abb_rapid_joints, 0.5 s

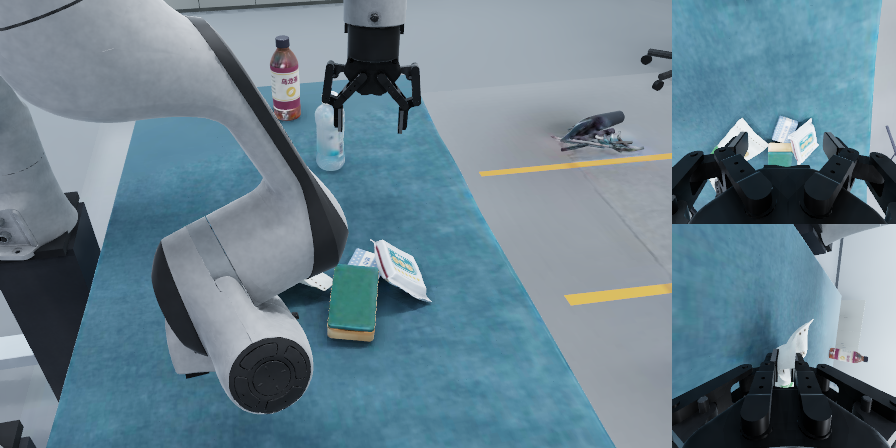R joints 6 12 -5 -152 78 119 63, 340 -67 77, -8 84 -53, -5 53 85, 12. L joints 4 13 -14 -115 -8 126 -124, 572 119 210, -5 -16 -99, 96 -27 0, 85. Camera 358 -638 642, 16 77 -62, 98 -21 0
T_ROB_R: MoveAbsJ [6.5,12.2,-4.5,-152.3,77.7,119.2,62.6], vmax, fine, tool0;
T_ROB_R: g_MoveTo 12.3;
T_ROB_L: MoveAbsJ [4.3,12.7,-14.5,-115.2,-8.4,126.4,-124.1], vmax, fine, tool0;
T_ROB_L: g_MoveTo 84.9;

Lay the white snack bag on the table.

T_ROB_R: MoveAbsJ [6.8,0.4,-4.4,-158.6,74.3,119.8,69.1], vmax, fine, tool0;
T_ROB_R: g_MoveTo 0.0;
T_ROB_L: g_MoveTo 85.0;
